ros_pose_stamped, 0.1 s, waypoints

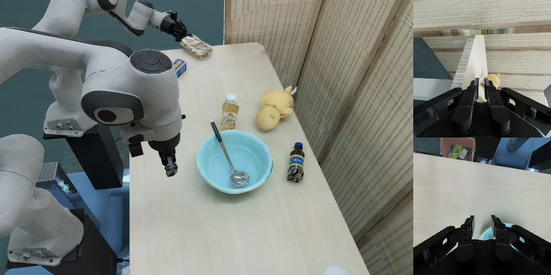R 372 -223 307, 0 0 -100, -20 98 0, 30. L 491 748 48, 78 -61 -15, 11 -10 99, 10. Camera 418 -664 962, 7 62 -78, 99 -12 0
right_pose: {position: {x: 0.3719, y: -0.2227, z: 0.3069}, orientation: {x: 0.101, y: -0.995, z: 0.000, w: 0.001}}
right_gripper: {position: 0.0300}
left_pose: {position: {x: 0.4906, y: 0.7478, z: 0.0479}, orientation: {x: 0.684, y: 0.330, z: 0.290, w: 0.582}}
left_gripper: {position: 0.0096}

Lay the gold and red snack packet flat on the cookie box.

right_pose: {position: {x: 0.3710, y: -0.2229, z: 0.3069}, orientation: {x: 0.105, y: -0.994, z: -0.003, w: 0.002}}
left_pose: {position: {x: 0.4784, y: 0.7291, z: 0.1179}, orientation: {x: 0.684, y: 0.331, z: 0.283, w: 0.585}}
left_gripper: {position: 0.0000}
